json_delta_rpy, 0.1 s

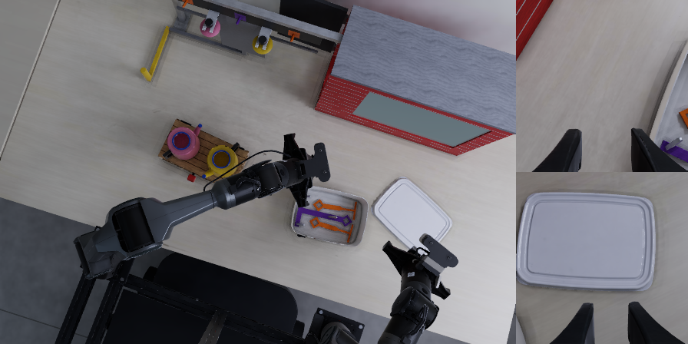R 250 -388 156, 48 -17 -86, -34 -94 -1, 21. L 358 -94 143, 37 -38 -85, -84 -52 -14, 32. Camera 180 -35 1232, 12 4 -99, 34 -94 0

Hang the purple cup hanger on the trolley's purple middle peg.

{"right": {"grip": 0.22}, "left": {"position": {"x": -15.5, "y": -18.1, "z": -11.4}, "rotation": {"roll": 1.3, "pitch": 2.2, "yaw": -4.7}}}
